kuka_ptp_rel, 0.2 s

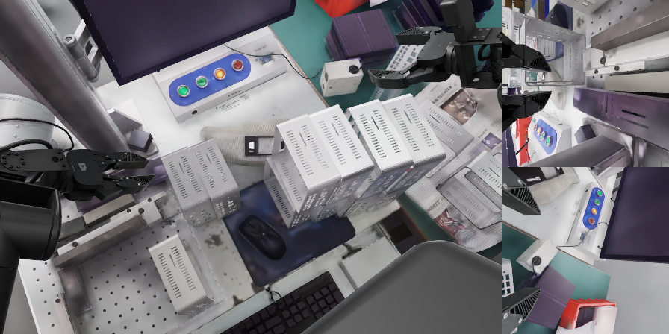R joints 13 -39 -31 -119 -20 56 43, 477 -436 175, 74 30 -60, 39 -92 2, 108. L joints -50 40 -51 -83 -163 -20 70, 502 102 113, -3 -72 -70, 100 -3 -1, 34. Camera 157 50 811, 33 -19 -93, -49 -87 0

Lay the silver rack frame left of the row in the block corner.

L: PTP_REL {A1 -3.37, A2 -0.21, A3 -4.55, A4 2.55, A5 2.51, A6 1.73, A7 -1.09}
L: GRIP(34.3)
